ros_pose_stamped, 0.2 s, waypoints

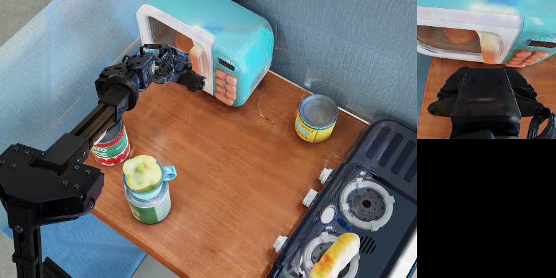R 459 98 99, 57 1 -82, 5 -100 3, 45. Camera 45 -224 859, 39 26 -88, 55 -84 0
pose: {position: {x: 0.4594, y: 0.0985, z: 0.0994}, orientation: {x: 0.954, y: 0.030, z: 0.299, w: 0.006}}
gripper: {position: 0.0450}

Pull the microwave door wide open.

pose: {position: {x: 0.4807, y: 0.0984, z: 0.1009}, orientation: {x: 0.953, y: 0.016, z: 0.301, w: -0.002}}
gripper: {position: 0.0461}
